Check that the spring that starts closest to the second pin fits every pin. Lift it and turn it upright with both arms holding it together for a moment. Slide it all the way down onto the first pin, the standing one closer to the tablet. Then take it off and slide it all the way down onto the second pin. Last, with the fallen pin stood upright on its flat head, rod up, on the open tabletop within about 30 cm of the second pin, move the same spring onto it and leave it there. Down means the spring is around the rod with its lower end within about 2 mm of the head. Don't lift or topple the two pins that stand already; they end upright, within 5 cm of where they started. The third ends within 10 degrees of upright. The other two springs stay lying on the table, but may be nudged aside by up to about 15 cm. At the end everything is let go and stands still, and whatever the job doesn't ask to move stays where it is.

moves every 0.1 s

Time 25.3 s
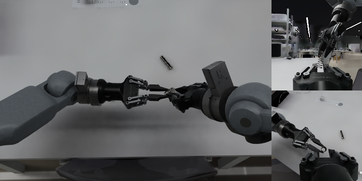C568 R522703324462581544585513551028e624594266 L522707325599490494494501400017e394671271

R497504503 Le502510492
R497502502
R498500501501500500494
R498499501501500500494
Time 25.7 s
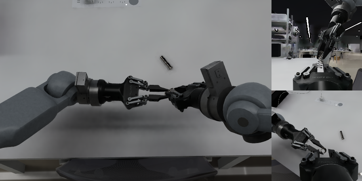C568 R521704325462581545585512551025e623595267 L522707325599490494494501400017e394673269

R498499499501499500488
R498499499500499500488
R499499499500500501489
R499499500500500500491
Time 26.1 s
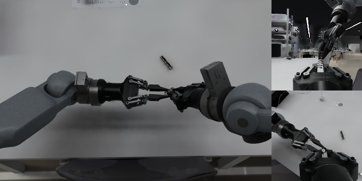C568 R521704325462581545585512551016e623595267 L522707325599490494494501400017e394673269

R499499500500500500495
R499499500500499500495
R499499500499499498495 L500500500498500498500
R499499500498500496504 L500500500497499496500
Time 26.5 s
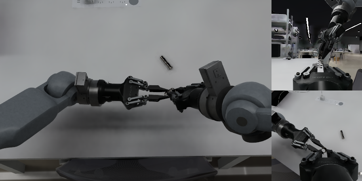C568 R521704324463582544585511551015e622593269 L522707325599488494493500400017e395675269

R499499501496499492500 L501500501495499492500
R499499502494499490500 L501499501493499489500e517524490
R499498503493499489500 L501499502493498488500e520527488
R499498503493499488500 L500499503492498488500
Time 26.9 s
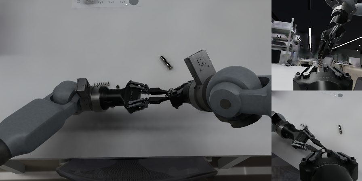C568 R521704324475590535586505551016e614587275 L523707324596473496494491401017e401682265

R499498504495499491500 L500499503494499491500
R499498504497499494500 L500500503497499494500
R499498503499499497500e487489504 L500500503499499497500
R499499502e492492501 Le503505495
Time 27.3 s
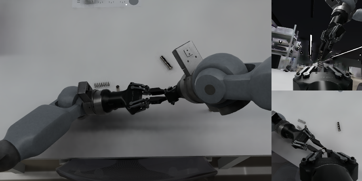C568 R521704324481593531585500552016e607583278 L523707324594466498493487401017e405686264

Le501504495
hold
hold
hold
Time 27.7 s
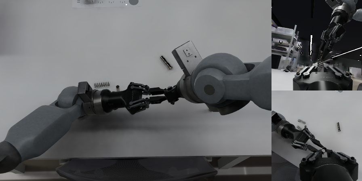C568 R521704325481593531585500552016e606582279 L523707324594466499494487401017e405687263

hold
hold
L500500500500500501521
L500500500500500501521
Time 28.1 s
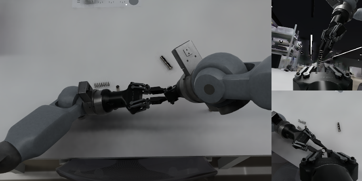C568 R521704325481593531585500552016e606582279 L523707325594466499494487401027e405687263

L499499499500500500516
L498500500500500500505
hold
hold
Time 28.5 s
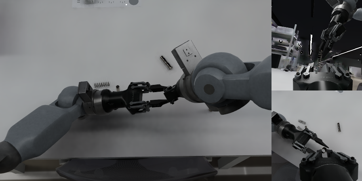C568 R520704325481593531585500552016e606582278 L523707324594466498494487401037e405687263

hold
L495501500
L491503500
L481509500
L474513501
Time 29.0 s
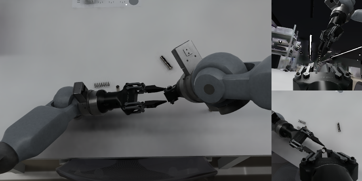C568 R521704325481593531585500552016e606582279 L518708324594466498493487401037e403686262

Re495493499 L471516501498497505500e485500484
Re494492499 L473516501498495509500e475495479
R496502503 L477511499497493512500
R490505505 L483508497497493514500
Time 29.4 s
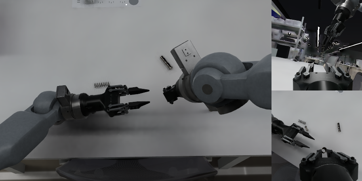C568 R520704325481593531585500552016e603581280 L507715326598481508505483402037e393683255

R479510510 L487506492497494514500
R472513514 L491506491496495512500
R475512513 L495504492497496509500
R475512513 L495505493498496509500
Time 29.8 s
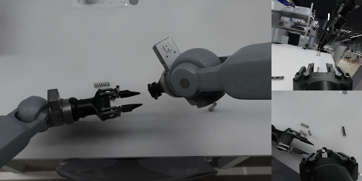C568 R510709330481593531585500552016e594583288 L502718325599499517516481403037e381674249

R472514515 L493507493497496510500
R470514516 L491508493497496510500e484487485
R470515516 L492508493498496510500e486488485
R469515517e477524520 L492507494498495511500
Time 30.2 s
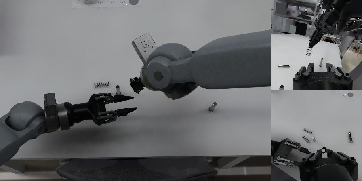C568 R499714336481593531585500552016e583588296 L497723324596515524527481406037e375668244

R470516516e481529519 L491506495497495511500
R470518515 L491506494497495511500
R470520514 L490509493497495511500
R475518513e483529513 L492508493497496510500
